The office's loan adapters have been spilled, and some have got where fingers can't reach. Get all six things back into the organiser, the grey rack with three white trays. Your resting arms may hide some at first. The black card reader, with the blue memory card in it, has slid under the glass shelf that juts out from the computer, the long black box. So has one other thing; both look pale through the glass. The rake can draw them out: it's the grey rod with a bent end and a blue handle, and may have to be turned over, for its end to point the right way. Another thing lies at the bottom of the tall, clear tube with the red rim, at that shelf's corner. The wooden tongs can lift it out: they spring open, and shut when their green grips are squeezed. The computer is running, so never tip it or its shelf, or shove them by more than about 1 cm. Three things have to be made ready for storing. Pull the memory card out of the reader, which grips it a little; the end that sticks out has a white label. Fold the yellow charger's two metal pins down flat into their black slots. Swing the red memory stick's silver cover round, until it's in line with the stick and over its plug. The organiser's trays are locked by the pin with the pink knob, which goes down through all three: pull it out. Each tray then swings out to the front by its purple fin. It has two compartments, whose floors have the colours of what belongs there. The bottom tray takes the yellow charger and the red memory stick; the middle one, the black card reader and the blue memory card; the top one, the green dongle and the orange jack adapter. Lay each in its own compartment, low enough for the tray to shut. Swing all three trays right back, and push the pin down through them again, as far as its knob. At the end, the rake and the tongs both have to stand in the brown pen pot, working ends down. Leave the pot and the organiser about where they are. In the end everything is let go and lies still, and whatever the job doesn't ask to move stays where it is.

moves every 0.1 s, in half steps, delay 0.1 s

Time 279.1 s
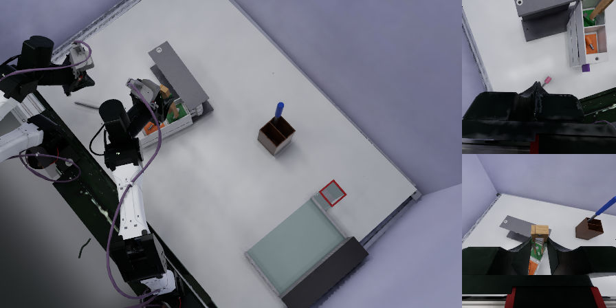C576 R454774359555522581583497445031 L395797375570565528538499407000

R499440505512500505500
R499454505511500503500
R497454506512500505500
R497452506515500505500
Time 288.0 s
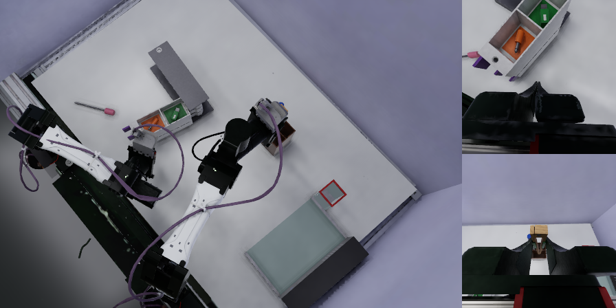C576 R530759340573519566567502426025 L439819327530560574593498464000

R504536514495494503490 L497520523518500499500
R504536514495494503490 L495518524519502501500
R504536514495494503490 L496512521519502501500
R504536514495494503490 L494510522519502501500
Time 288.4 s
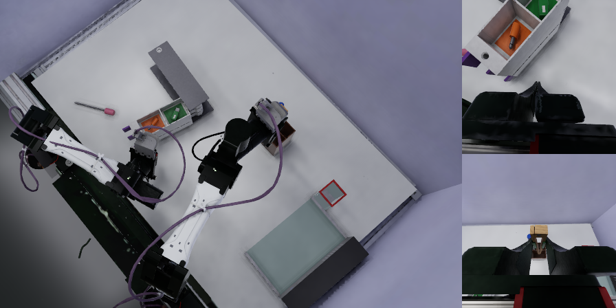C576 R530759340572519566567502426025 L440823327531560574593496464000

R503534512495496503490 L493508523519502501500
R503534512494496501490 L493506523519502501500
R504534511494496501490 L493504523519502501500
R504534511494496501490 L493504523520502502500
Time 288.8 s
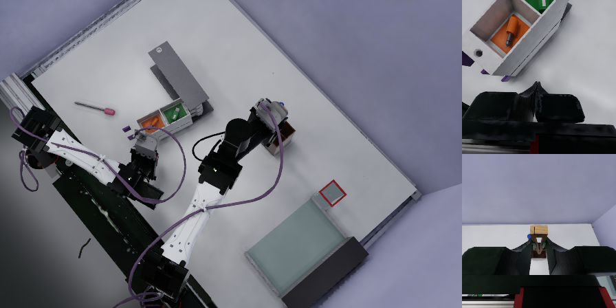C576 R530759340572519567568502426025 L440825327531560574593495464000

R504534511 L491504524518502503500
R504532511 L491500524518502503500
R503532512 L491498524518502503500
R504530511 L491494524518500503500
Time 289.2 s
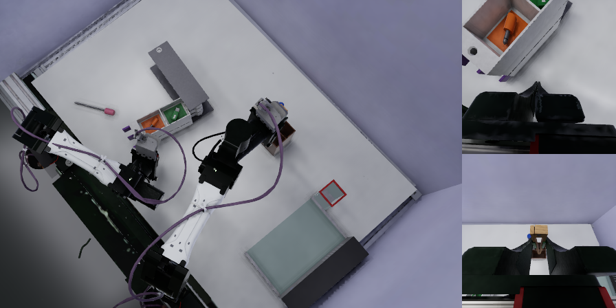C576 R530760341572519567568501427025 L440826326532560574593495464000

R503526510 L489494525519500505500
R503524510 L489494525519502505500
R503522510 L489492525519502505500
R502522508 L489490525518502503500
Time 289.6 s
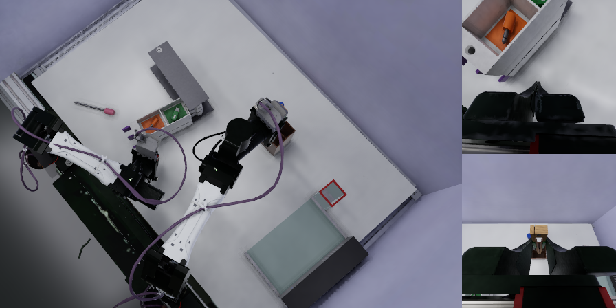C576 R530761341572520567568501427025 L440827326532560574593495464000

R502524508 L489490525518502503500
R502522508 L489490525518502503500
R502522508 L489490525518500503500
R502522508 L489490525518502503500
R502522508 L489490525518502503500
R502522508 L489490525519502505500
R502522508 L489490525518502503500
R502522508 L488490523518502503500
R504520507 L488490523518502503500
R503516505 L489490525519500505500
R502508503 L487490526519500505500
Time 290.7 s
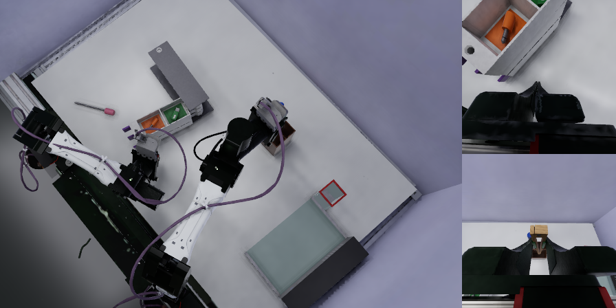C576 R530763342571521567569500427025 L440827326532560574593495464000

L487490526519502505500
L489490525519502505500
L489490525519502505500
L489490525519502505500
L489490525518502503500
L489490525518500503500
L489490525518502503500
R502506499 L482490536519502505500
R502514499499500503490 L474490547519502505500
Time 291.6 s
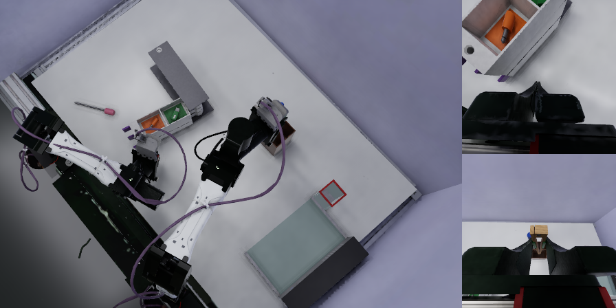C576 R530764342571521567569500428025 L440827326532560574593495464000

R502520499 L469488558519502505500
R503524501 L471480561519502501500
R501528502 L476468565516504495500
R501532502 L477466564516506495500
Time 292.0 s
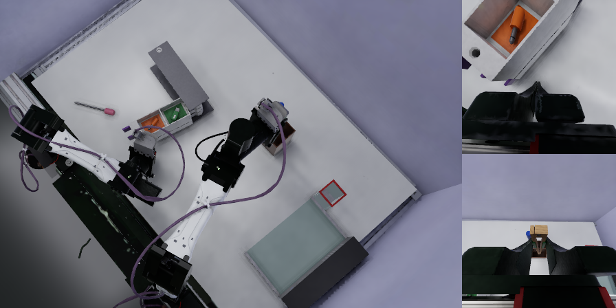C576 R531767342571522567569500428025 L436830331530560575593499464000

R501536502 L475468564517508497500
R501536502 L476472563517510497500
R502540503 L475476564520512498500
R502544503 L472476567520512498500
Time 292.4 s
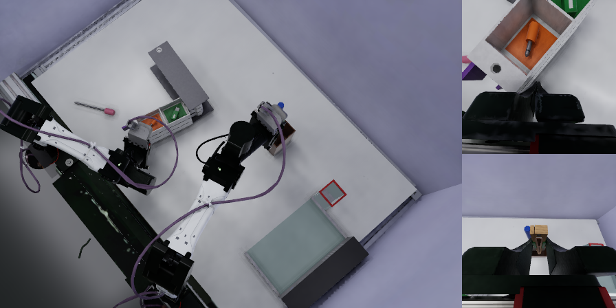C576 R530774342570524567569499428025 L432829337534559573592497460000

R502556503 L472476574520514498500
R503566505 L468476584521514500500
R503570505 L468476591522514501500
R504570507 L472476591522516501500
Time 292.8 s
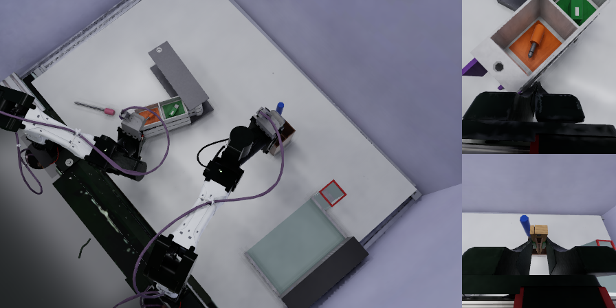C576 R530787341570525567569499428025 L427829346540558571589495454000

R504554507506502499490 L478480589520518502500
R504538507508502498490 L482482587519518501500
R504514507508502498490 L488482586517518502500
R503504505510500497490 L494484585516520500500
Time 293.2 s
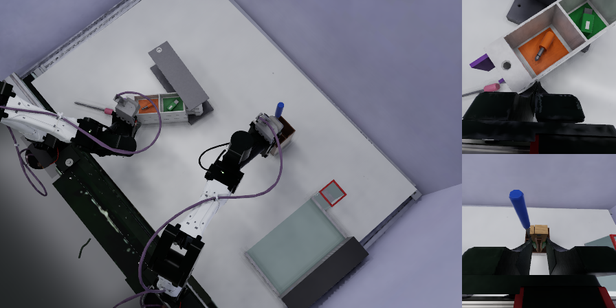C576 R530797342570526567569499428025 L423828358546555570585496447000

R502498503508500498490 L500484583516520500500
R501502502506500499490 L504484581516522500500
L510484580516522500500
L513484578513522499500
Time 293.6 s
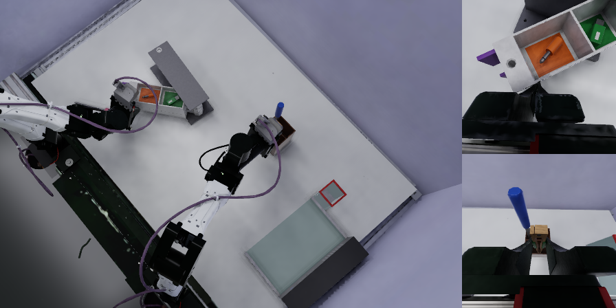C576 R531797342570523567569500428025 L422828368550554568581497442000

L519484577512524497500
L523484575511524496500
L529484573513524495500
L534484573513524495500
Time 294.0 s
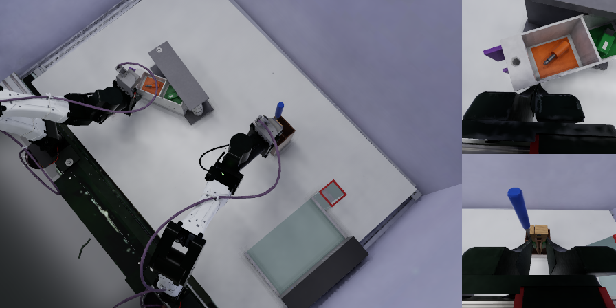C576 R531797342570523567569500428025 L424828379556554564576498435000

L541482571513524495500
L548476569512522493500
L550464554514518487500
L551456551514518485500
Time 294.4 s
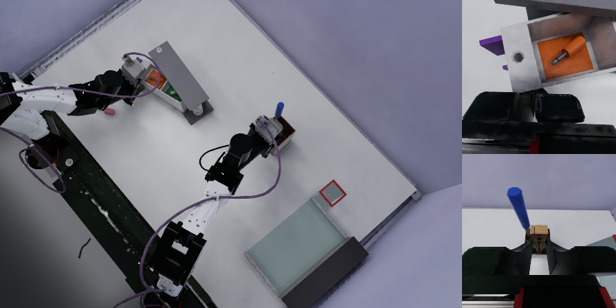C576 R531797342570523567569500428025 L426832389559556558570500429000

L549456548514516485500
L547454544514512485500
L547456544514512485500
L544456539514512485500
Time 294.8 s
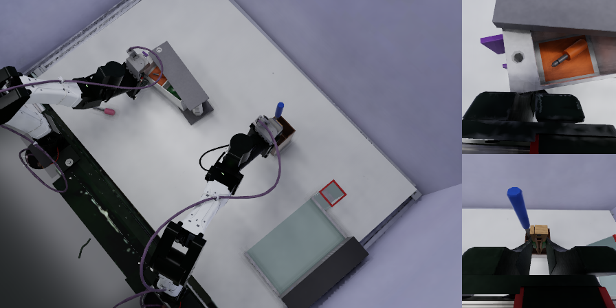C576 R531797342570523567569500428025 L428832392562556555566500425000

L542456540513510483500
L537456536514508485500
L538458533512506486500
L539460531512504486500
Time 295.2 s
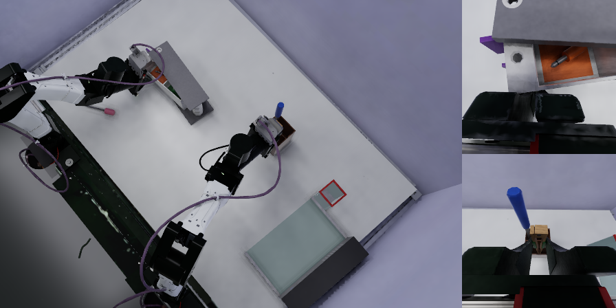C576 R531797342570523567569500428025 L430832395565555553564499423000

L543462533512502486500
L540464532512502486500
L536464530512502486500
L531462526512502486500
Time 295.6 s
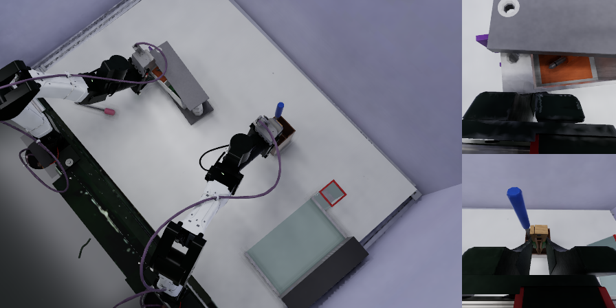C576 R531797342570523567569500428025 L432833396565555552563500422000

L529460525512502486500
L526460524512500486500
L526458524512500486500
L526460524511500487500
L526460524511500487500
L526460524511500487500
L526460524511500487500
L526460524511500487500
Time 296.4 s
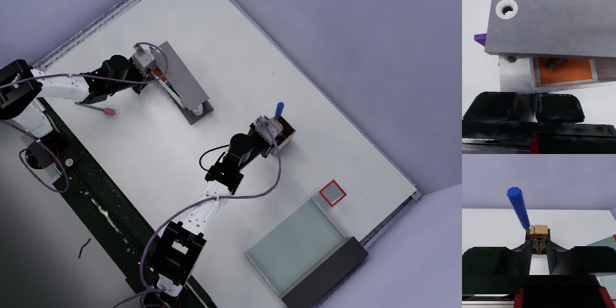C576 R531797342570523567569500428025 L433833397565554552563500422000

L524462521511500487500
L517466518509500488500
L512476512508500490500
L507484508506500494500
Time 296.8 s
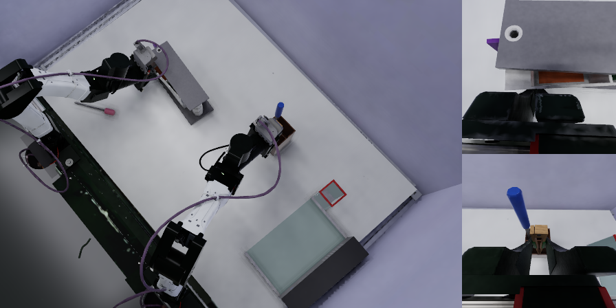C576 R531797342570523567569500428025 L435830398568551554563499422000

L507486508504500495500
L504488507
L504488507
L503490505
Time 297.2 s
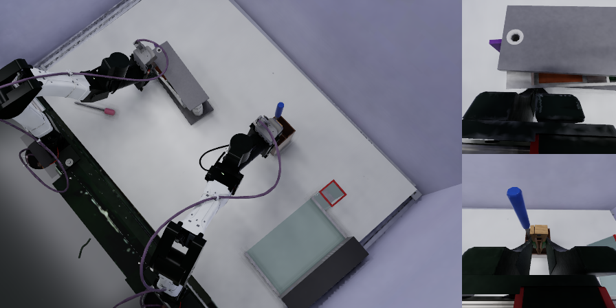C576 R531797342570523567569500428025 L435829399568550554562499422000

L503490505
L503490505
L503490505
L503490505
L503490505
L503490505
L502492503
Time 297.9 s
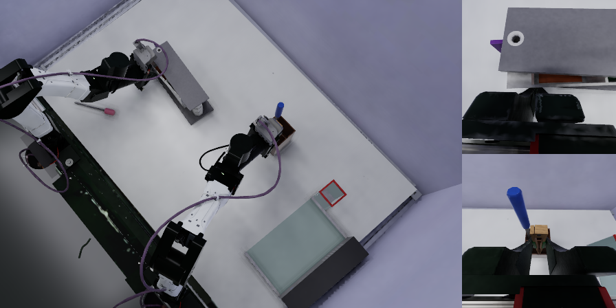C576 R531797342570523567569500428025 L435829399569549554562499422000

L502494503
L501494502
L501496502
hold
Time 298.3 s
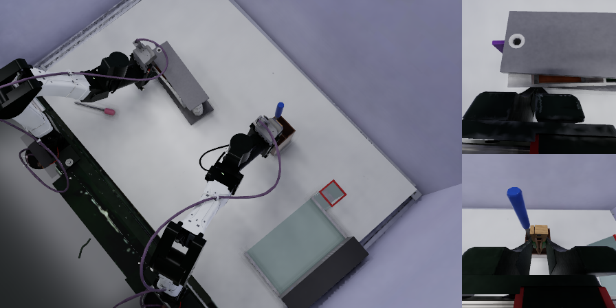C576 R531797342570523567569500428025 L436828399569548554562499422000

hold
R500500500500500500514 L500486500
L498476501
L497468499
R500500500500500500489 L496460498
